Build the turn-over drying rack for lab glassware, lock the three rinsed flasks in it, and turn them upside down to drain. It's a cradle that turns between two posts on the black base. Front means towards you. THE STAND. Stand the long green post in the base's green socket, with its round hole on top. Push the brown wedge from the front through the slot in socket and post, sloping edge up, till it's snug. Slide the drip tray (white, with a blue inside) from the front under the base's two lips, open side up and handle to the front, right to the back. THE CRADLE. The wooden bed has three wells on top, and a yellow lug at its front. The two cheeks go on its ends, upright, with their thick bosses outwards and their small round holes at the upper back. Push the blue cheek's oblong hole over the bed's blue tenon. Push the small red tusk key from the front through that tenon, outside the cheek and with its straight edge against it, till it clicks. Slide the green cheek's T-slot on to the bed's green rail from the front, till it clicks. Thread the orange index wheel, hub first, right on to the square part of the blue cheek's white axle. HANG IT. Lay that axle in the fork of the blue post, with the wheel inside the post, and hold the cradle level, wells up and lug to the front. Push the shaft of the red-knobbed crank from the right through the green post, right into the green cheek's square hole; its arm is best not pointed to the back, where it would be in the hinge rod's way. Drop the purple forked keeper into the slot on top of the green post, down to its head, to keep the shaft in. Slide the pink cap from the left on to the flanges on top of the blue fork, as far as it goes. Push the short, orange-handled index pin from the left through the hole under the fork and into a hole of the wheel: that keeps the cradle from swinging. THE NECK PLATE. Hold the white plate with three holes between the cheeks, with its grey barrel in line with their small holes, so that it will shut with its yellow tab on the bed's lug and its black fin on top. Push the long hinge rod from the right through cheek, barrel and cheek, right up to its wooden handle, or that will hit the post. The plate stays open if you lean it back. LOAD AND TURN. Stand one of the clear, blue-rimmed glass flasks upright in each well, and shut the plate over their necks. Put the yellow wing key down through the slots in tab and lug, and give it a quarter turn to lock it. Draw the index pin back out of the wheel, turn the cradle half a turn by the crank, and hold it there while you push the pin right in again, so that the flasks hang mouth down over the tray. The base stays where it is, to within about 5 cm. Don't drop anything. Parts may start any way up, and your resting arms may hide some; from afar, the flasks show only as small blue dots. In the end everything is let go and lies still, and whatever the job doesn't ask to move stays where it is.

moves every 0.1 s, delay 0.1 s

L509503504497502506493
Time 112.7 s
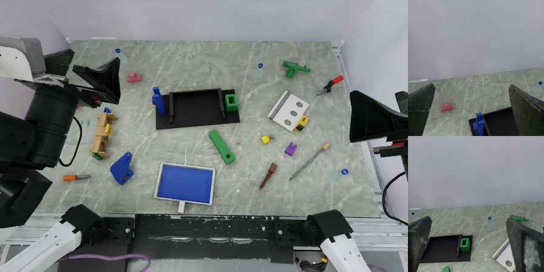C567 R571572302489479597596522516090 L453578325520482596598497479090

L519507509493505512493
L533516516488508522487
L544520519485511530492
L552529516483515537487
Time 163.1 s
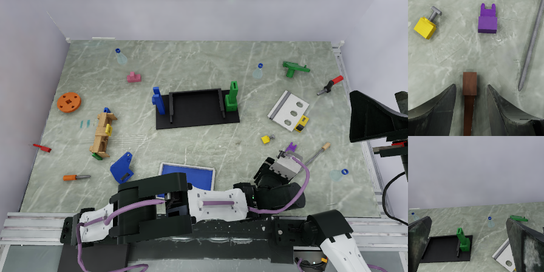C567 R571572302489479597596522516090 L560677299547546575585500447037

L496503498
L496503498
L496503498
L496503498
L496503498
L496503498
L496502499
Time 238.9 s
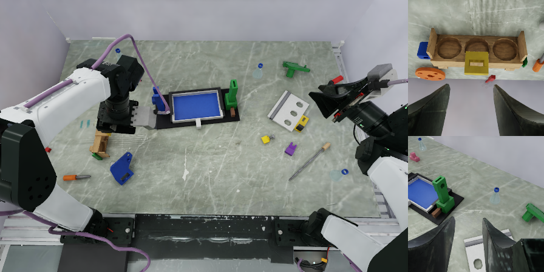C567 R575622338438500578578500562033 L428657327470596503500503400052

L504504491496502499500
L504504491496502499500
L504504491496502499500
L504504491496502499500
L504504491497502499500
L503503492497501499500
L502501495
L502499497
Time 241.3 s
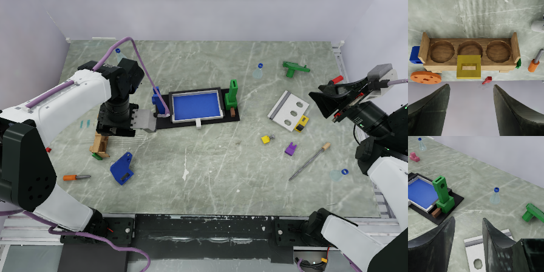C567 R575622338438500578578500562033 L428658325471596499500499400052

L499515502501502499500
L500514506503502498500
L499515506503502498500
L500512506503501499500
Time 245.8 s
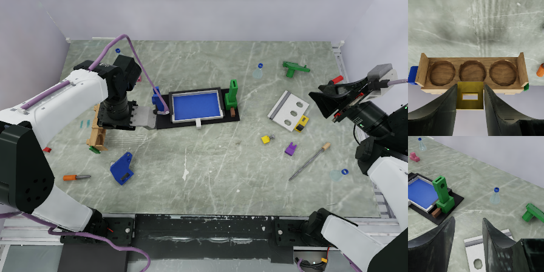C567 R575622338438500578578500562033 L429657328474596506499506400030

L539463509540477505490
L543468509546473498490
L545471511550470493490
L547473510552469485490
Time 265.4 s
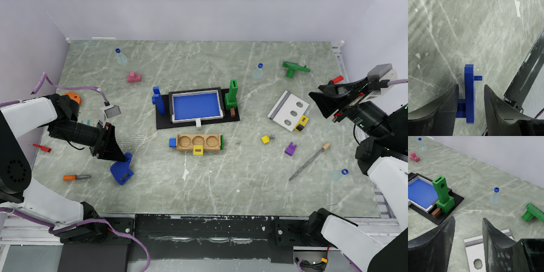C567 R575622338438500578578500562033 L441668305576565498555433450030

L500500500500500500471
L500500500500500500471
L500500500500501500481
L500500499500501500492
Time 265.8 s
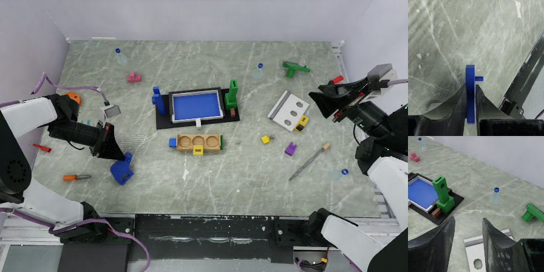C567 R575622338438500578578500562033 L441668305576565498556434450010

L500500499500501500492
L500500499500500500491
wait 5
R489510500497496499508 L499486503501501500491
R479519499494491498508 L498472507502500500491
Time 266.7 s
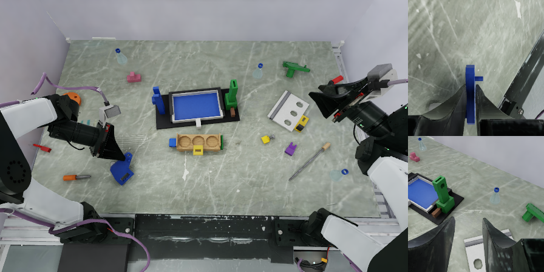C567 R575622338438500578578500562034 L441668305576565499556434450010

R465533498492484495513 L499460507502499501491
R455544497491479492508 L499454506501498502491
R448549492492474490514 L505465505501492507491
R444548488494470489509 L510478506500485513491
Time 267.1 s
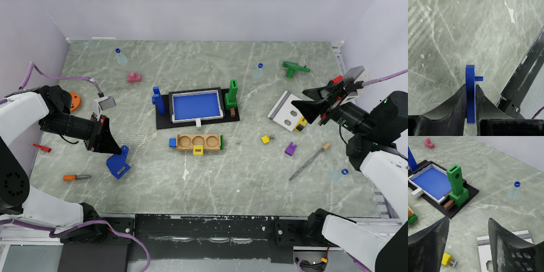C567 R565632337427509568568503573048 L441659308575566503558438447010

R442546481497468490514 L516487517503477520491
R441545476498467491508 L515494529507470525491
R441544468499467493514 L514499544510462529491
R442540465499467494509 L512502555513456531491
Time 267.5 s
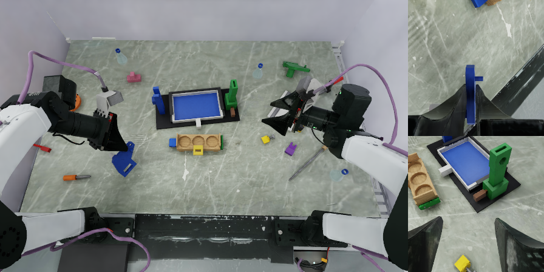C567 R546647333412521542544503590064 L449653308562577517573451452010

R447535466501469497507 L512501565516454531491
R451531468503471498500 L512498572519453529491
R459528474503478500500 L510499569519456526491
R464525479503483500500 L510499566520460522491
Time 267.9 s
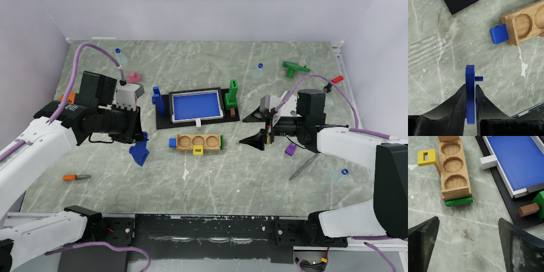C567 R529661323405528514516504599071 L458655317531587537594479472010

R471516490503489502500 L508502554516469516491
R475511499505493502500 L508505541513477511491
R483508504504497503500 L507504530509484507491
R488507505503498502500 L508502523508488504491
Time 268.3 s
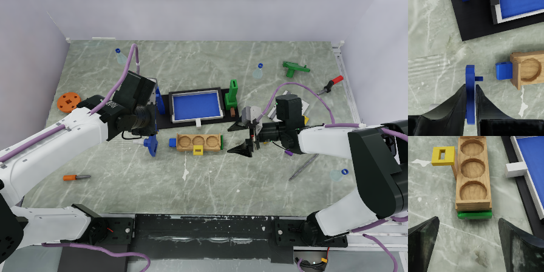C567 R520667319404528503503502600071 L464660325508588546600495492010

R494504504 L506496522508492503491
R497503502 L503492523509493502491
R498501501 L500491524509494502491
R498501500 L500491523509495502491
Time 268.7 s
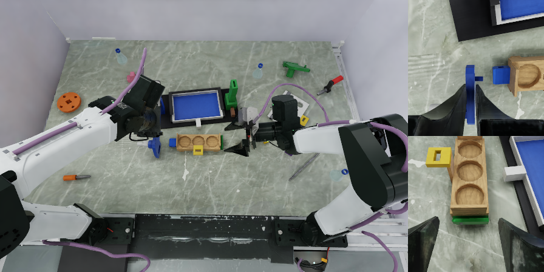C567 R519668320404527503502499600071 L465662325505589546600496496010

R498501500 L500491523509495502491
R498501500 L500491523508496503491
R498502499 L500491522508496503491
R498502499 L500491522508496503491
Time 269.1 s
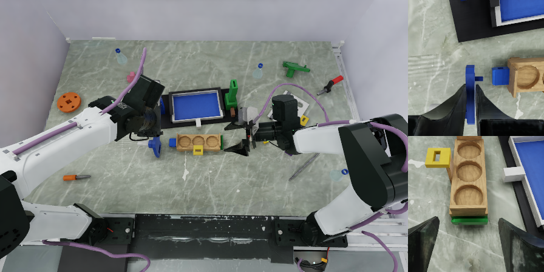C567 R519668320404527503502499600071 L466662325505589546600496497010

R498502499 L499492521508496503491
R498502499 L499492521508496503491
R498502499 L499492521508496503491
R498501499 L499492521508496503491
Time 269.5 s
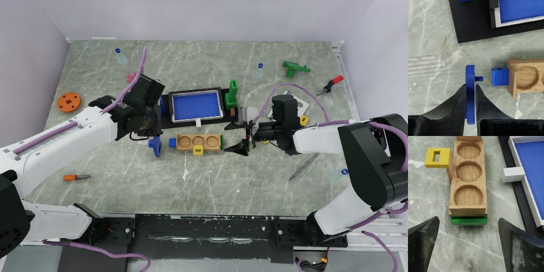C567 R518668320404527503502499600071 L466662325505588546600496497010

L499492521508496503491
L499493519507496502491
L499494514506497502491
L499496508504498501491
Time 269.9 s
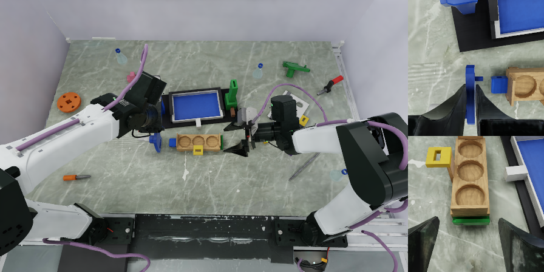C567 R518669319404527502502500600071 L466661329503586550600497499010

L498498504
R500498501 L499499503
L499499502
L499499502
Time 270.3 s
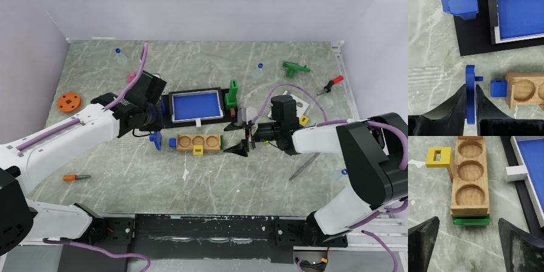C567 R518669319404527502502500600071 L466660330502585552600497499010

L498499501
hold
hold
hold
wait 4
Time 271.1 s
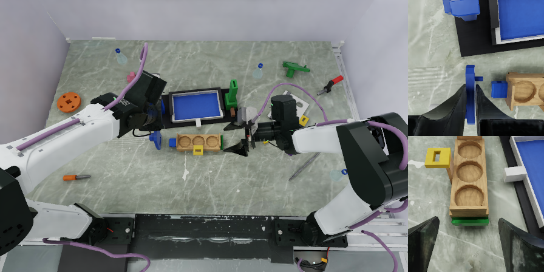C567 R518669320404527502502500600071 L466660331502585552600498500010

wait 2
R495504499
R490509499
R487512499500499501500
R486514499
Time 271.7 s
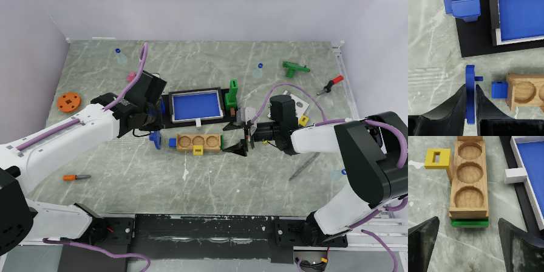C567 R517669320404526501501500600071 L466660331502585553600498500010

R489512501
R493508503501501500500
R494507504
R495508504
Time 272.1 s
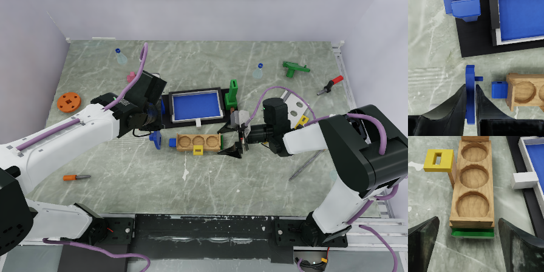C567 R513672319403525498499500600071 L466660331502585553600498500010

R494508504
R494508504
R493508505501503499500
R495506506501503499500
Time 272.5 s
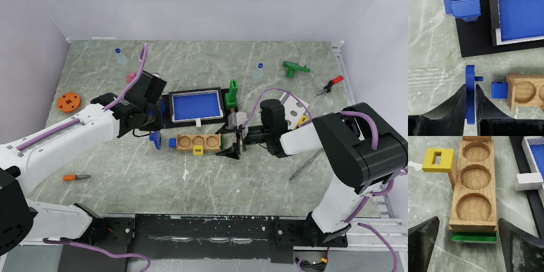C567 R512674318403525498498501600071 L466660331502585553600498500010

R497505506501503499500
R499503506501503499500
R500503506501503499500
R500503505501503499500
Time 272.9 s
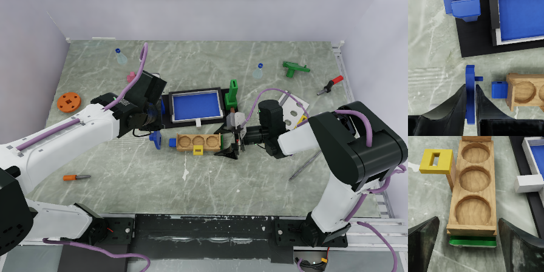C567 R511675318403524497497500600071 L466660331502585553600498500010

R500504505500503498500
R500504504500503498500
R500504504500503498500
R501504503500503498500
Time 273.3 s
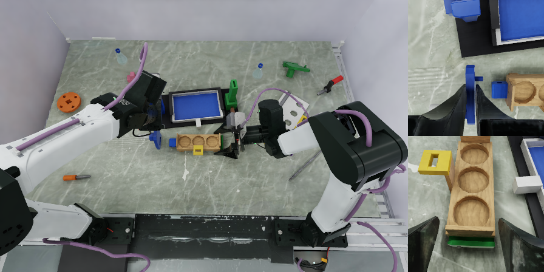C567 R511674319403524498498499600071 L466660331502585553600498500010

R501505503500503498500
R501505503500503498500
R501504503500503498500
R501504503500503498500
R501504503500503498500
R501505503500503498500
R501504503500503498500
R501504503500503499500
R500504502
R500504501
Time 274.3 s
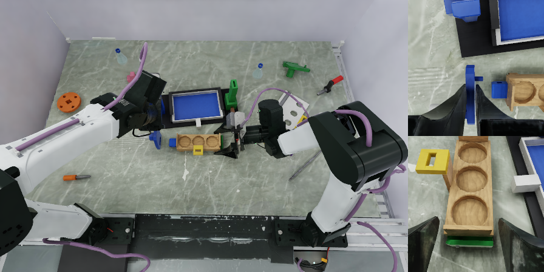C567 R511674319403524499498499600071 L466660331502585553600498500010

R501504501
R501504500
R501505500
R501505499
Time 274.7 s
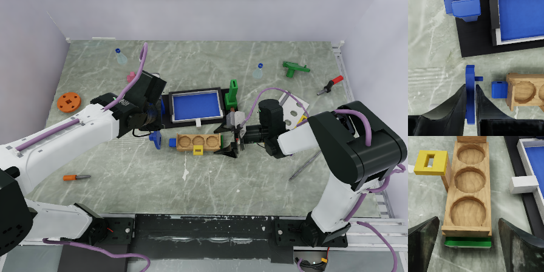C567 R510674320403524499499498600071 L466660331502585553600498500010

R501505500
R501505499
R501505499
R501505499
R501505499
R501505499
R501505499
R502504498
R502503497
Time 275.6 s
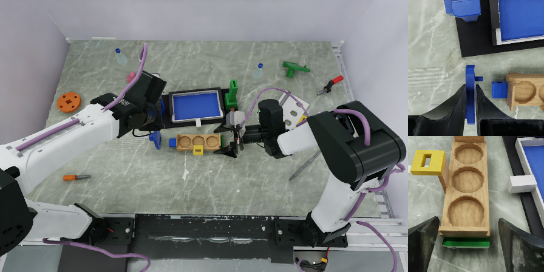C567 R510675320403524500500498600071 L466660331502585553600498500010

R502503497
R502503497
R502503497
R502503497
R502503497
R502503497
R501502497
hold
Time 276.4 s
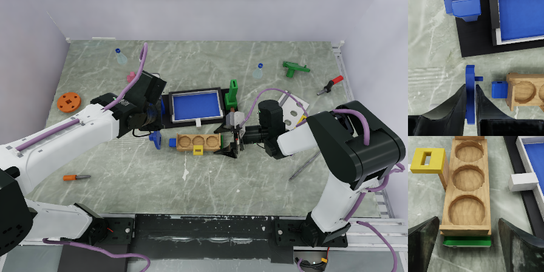C567 R511675320403525501500499600071 L466660331502585553600498500010

hold
hold
hold
R500500500500500500460
R500500500500500500460
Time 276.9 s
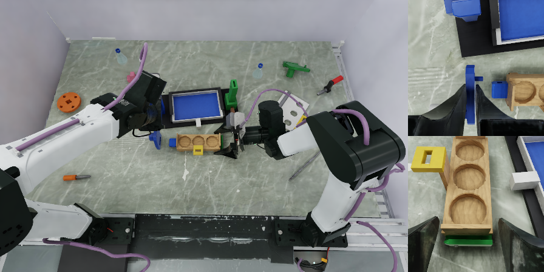C567 R511676320403525501501499600066 L466660331502585553600498500010

R500500500500500500460
R500500500500500500460
R500500500500500500460
R500500500500500500460
